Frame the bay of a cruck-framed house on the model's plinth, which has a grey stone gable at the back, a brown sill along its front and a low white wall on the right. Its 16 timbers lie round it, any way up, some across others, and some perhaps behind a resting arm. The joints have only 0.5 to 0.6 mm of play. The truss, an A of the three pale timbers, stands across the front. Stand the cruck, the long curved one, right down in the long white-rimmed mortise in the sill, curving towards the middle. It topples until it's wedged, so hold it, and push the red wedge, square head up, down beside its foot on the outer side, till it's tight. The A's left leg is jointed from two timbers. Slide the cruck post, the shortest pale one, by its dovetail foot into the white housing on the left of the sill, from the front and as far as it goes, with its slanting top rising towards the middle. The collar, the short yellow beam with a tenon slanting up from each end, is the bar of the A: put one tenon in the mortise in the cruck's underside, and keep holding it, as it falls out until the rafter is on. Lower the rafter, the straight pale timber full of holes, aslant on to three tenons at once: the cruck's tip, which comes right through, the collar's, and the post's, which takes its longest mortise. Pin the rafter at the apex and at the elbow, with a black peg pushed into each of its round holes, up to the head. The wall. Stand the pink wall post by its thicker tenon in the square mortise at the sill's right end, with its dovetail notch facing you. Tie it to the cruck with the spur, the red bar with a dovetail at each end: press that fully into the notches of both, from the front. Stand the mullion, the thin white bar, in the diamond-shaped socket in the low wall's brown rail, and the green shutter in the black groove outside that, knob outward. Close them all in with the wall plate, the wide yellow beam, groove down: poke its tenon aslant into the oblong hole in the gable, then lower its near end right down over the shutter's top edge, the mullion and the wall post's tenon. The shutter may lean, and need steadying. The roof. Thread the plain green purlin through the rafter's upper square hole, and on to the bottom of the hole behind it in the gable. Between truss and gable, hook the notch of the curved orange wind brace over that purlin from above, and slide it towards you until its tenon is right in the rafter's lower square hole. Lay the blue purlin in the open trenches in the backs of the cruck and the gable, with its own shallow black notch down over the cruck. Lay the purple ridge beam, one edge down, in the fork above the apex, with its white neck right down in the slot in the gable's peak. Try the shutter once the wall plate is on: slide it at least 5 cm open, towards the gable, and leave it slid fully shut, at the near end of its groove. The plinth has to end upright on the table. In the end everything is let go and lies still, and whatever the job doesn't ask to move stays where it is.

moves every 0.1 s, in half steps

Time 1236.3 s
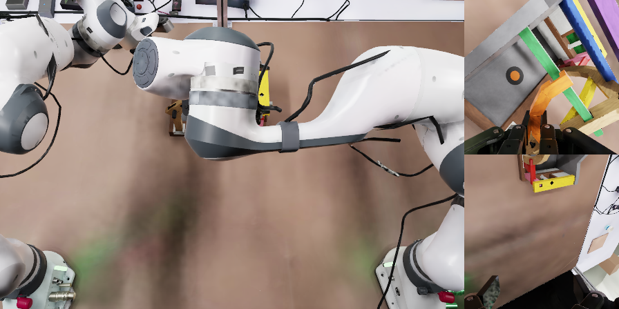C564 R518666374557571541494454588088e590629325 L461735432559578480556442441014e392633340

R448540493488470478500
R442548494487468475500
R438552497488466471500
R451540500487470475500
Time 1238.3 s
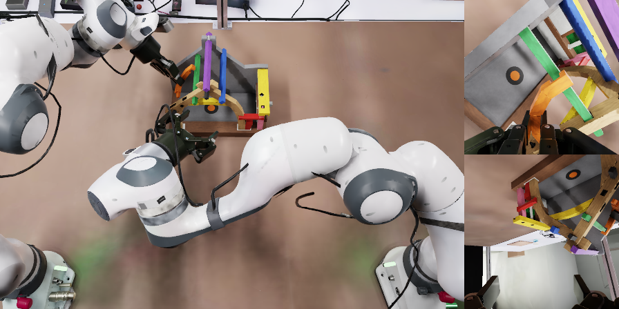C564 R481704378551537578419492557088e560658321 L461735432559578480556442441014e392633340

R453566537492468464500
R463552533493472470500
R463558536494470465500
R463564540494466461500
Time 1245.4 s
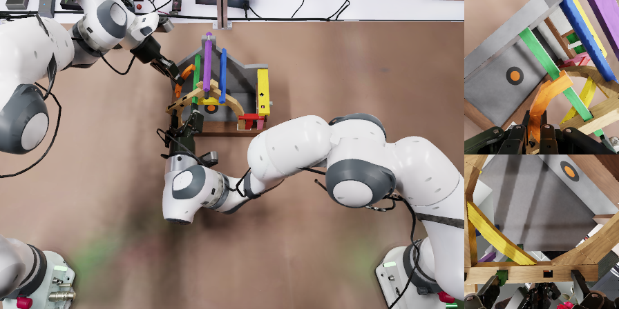C564 R464738411499503600431572497088e562665333 L461735432559578480556442441014e392633340

R497504508
R496504507
R497502505
R497502505
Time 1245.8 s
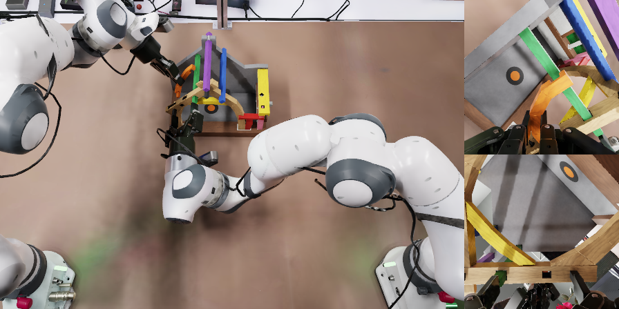C564 R464738411498503600431572496088e562665333 L461735432559578480556442441014e392633340

R499502506
R499500506
R499500506
R499500506
R499500506
R499500506
R499500506
R499500506
R501500503 L500502500
R500500500 L502504501
L504506500501502498490
L506508501
L508508503503504499490
L510508504504504498490
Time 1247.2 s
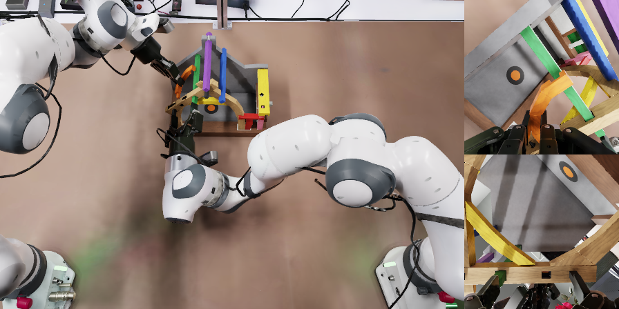C564 R464738411498504600431572496088e562665333 L461736432559578479556442441014e392633340

L510506504504504498490
L508504503504504498490
L505502503504504498490
L505502503
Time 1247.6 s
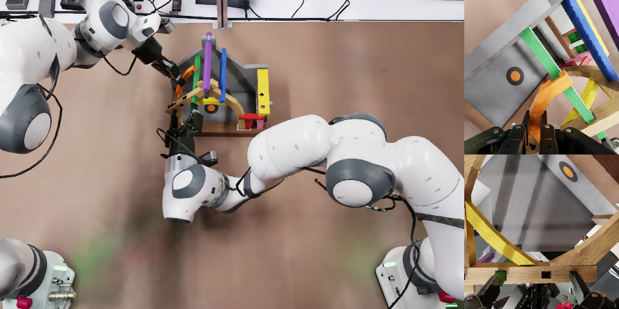C564 R464738411498504600431572496088e562665333 L461736432559578479556442441014e393634341

L503502502
L503502502
hold
hold
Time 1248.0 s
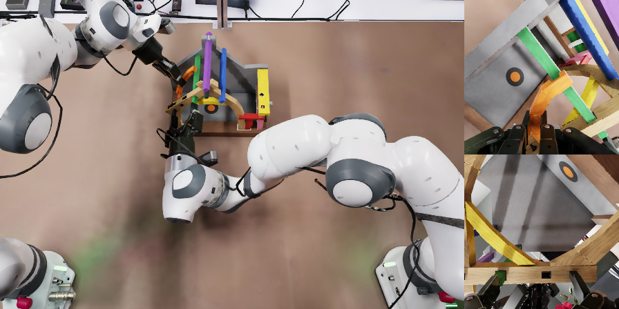C564 R464738411498504600431572496088e562665333 L462736432559578479555443439014e393634341

hold
hold
hold
hold
L503498502
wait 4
L502500501501500498490
L504502500
L506504499
L506506499
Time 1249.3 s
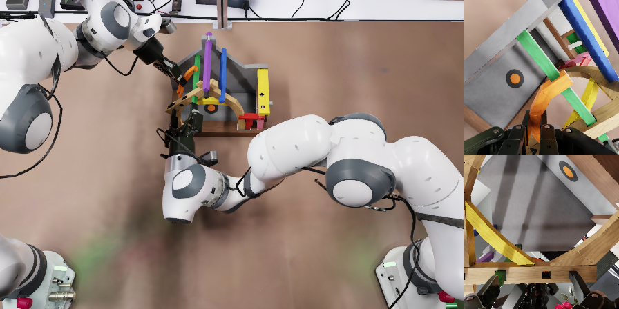C564 R464738411498504600431572496088e562665333 L462736432559578480554443439014e393634341

L506506499
L506508499
L508508498
L508508498
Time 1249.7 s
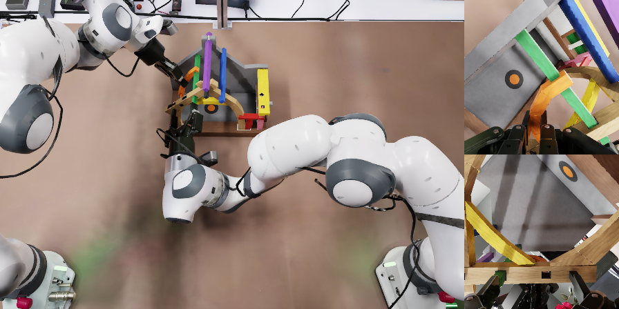C564 R464738411498504600431572496088e562665333 L463737432559578480554443439014e393635341

L507506497
L504504498
hold
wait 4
L499500497
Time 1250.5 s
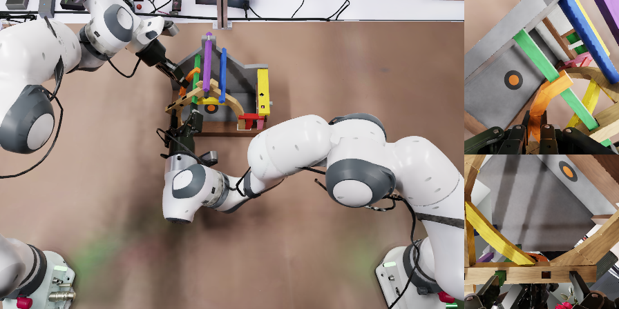C564 R464738411498504600431572496088e562665333 L464738432560578480554443438014e394635342

L499500494
L499500490
L500500488
L498500485
L498500480
L498500480
L497500482
L497500482
L497500482
L497500482
L497500482
L497500482
L497498482
L499498483
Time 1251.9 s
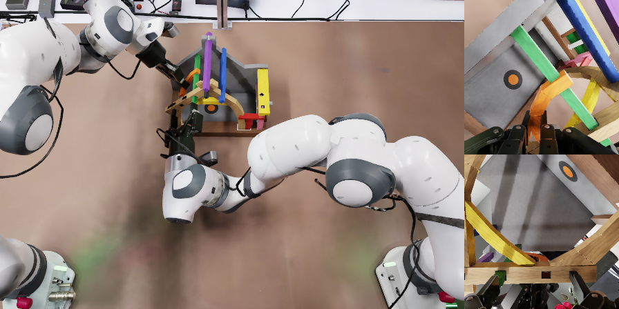C564 R464738411498504600431572496088e562665333 L464738431560578481555443438014e394634341

L497498486
L499498487
L497500489
L499500490
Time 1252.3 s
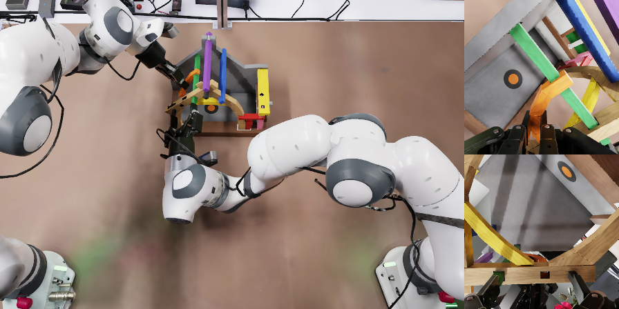C564 R463738411498504600431572496088e562665333 L464738431559578481555444438014e393634340

L499500490
L501500491
L499500494
R502496501
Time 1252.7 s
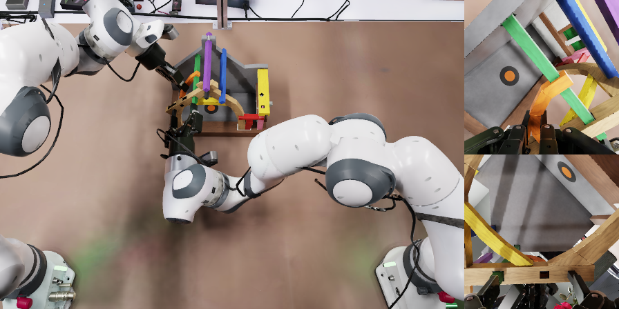C564 R463739411498504600431572495088e562665333 L464738428560578479554442439014e393633339

R502496501 L499500509
R502496501 L498500511
R502496501 L497500512
R502496501 L499500509
R502496501 L499500506
R502496501 L500500504
R502496501 L499500502
R502496501 L499500497
R502496501 L500500493
R502496501 L499500490
R502496501 L499500487
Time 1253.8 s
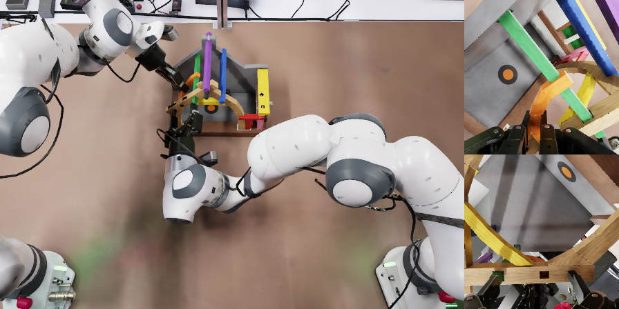C564 R463739411498504600431572496088e562665333 L464738427560577479554442439014e393633339

R502496501 L499500490
R502496501 L499500494
R502496501 L500500496
R502496501 L500500496
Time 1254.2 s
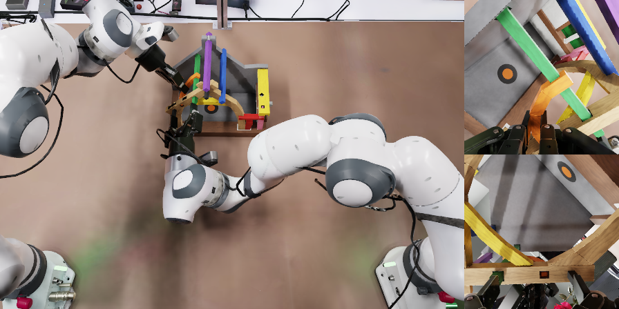C564 R463739411498504600431572495088e562665333 L464738427559578479554442439014e393632339

R502496501 L500500496
R502496501 L500500496
R502496501 L500500496
R502496501 L500502496
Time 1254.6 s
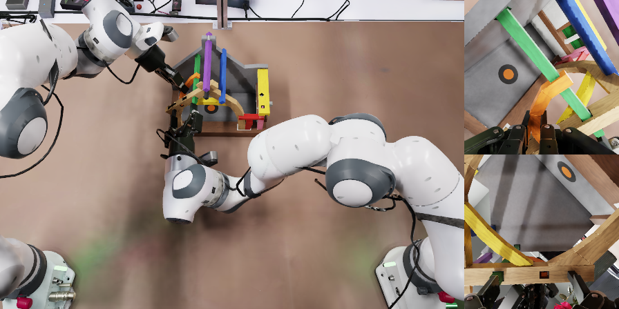C564 R463739411498504600431572495088e562665333 L464738427559578480554443438014e393632338

R503496502 L500502496
R503496502 L500502496
R503496502 L500502496
R503496502 L500502496
R503496502 L500502496
R503496502 L500502496498500499514
R503496502 L500502496498500499512
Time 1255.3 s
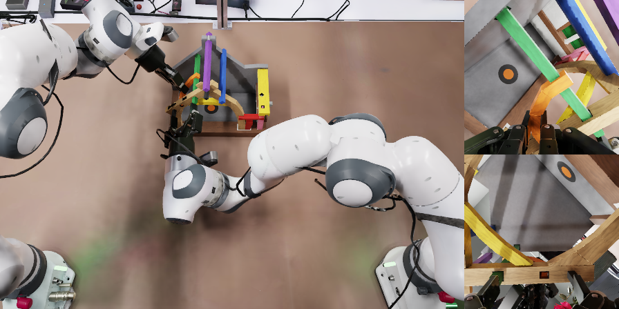C564 R463739411497504600431572495088e562665333 L464738427559578480554443438017e393632338

R503496502 L500502496498500499512
R504496500
R504496500 L502486515
R504496500 L501482522
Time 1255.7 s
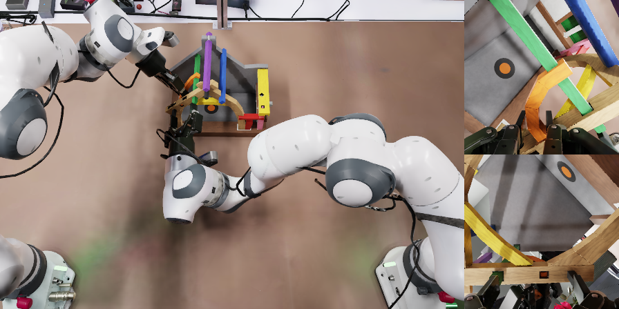C564 R463739411497504600431572495088e562665333 L464740424559578478554442439026e393632338

R504496500 L501484522
R504496500 L499490521
R504496500 L500496519
R504496500 L500500514
